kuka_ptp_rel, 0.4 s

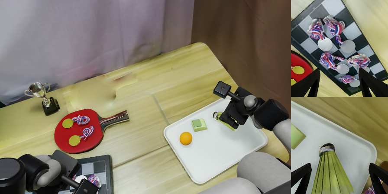R joints 51 57 51 -149 13 60 -44, 308 -368 65, 45 5 -89, 51 -84 21, 83. L joints -79 82 -100 -131 -27 -3 -58, 255 200 155, 0 1 -100, -64 77 0, 57. Camera 19 72 825, 50 -22 -84, -40 -92 0

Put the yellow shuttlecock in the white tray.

R: PTP_REL {A1 -3.44, A2 1.55, A3 6.23, A4 0.09, A5 30.25, A6 8.72, A7 24.86}
R: GRIP(84.3)
L: GRIP(58.0)
